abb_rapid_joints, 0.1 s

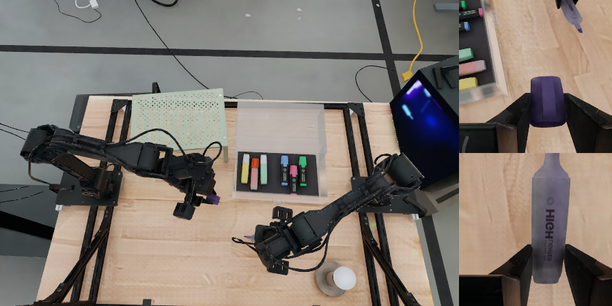R joints 31 106 79 -50 10 37, -169 -110 94, 5 26 -96, 99 -14 1, 24. L joints -6 84 66 -33 8 8, -62 72 188, -19 -59 -78, -96 29 2, 26. Camera -292 5 1032, 40 2 -91, 3 -100 -1
T_ROB_R: MoveAbsJ [30.6,106.3,78.7,-50.4,10.3,36.5], vmax, fine, tool0;
T_ROB_R: g_MoveTo 24.0;
T_ROB_L: MoveAbsJ [-5.7,84.3,65.7,-33.3,8.2,8.4], vmax, fine, tool0;
T_ROB_L: g_MoveTo 25.7;

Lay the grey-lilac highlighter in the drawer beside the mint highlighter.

T_ROB_R: MoveAbsJ [25.1,101.4,75.8,-47.8,13.6,36.2], vmax, fine, tool0;
T_ROB_R: g_MoveTo 0.0;
T_ROB_L: MoveAbsJ [-7.0,91.1,68.8,-29.2,7.1,7.0], vmax, fine, tool0;
T_ROB_L: g_MoveTo 0.0;
